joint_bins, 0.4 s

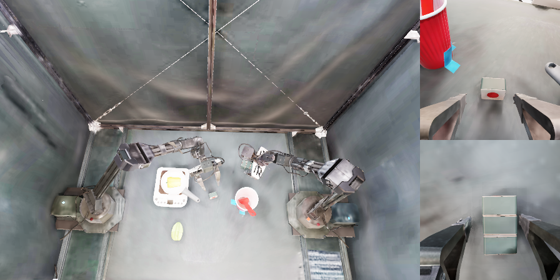R joints -46 3 49 46 18 -66, 223 -198 22, 15 43 -89, 93 -37 -1, 57. L joints 34 43 -12 124 -82 -60, 108 -21 55, -78 -32 -53, -39 92 2, 58. Camera -220 5 1234, 43 -1 -90, 2 -100 2

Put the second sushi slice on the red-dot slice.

126 125 132 131 128 123 215 138 124 122 116 148 103 214
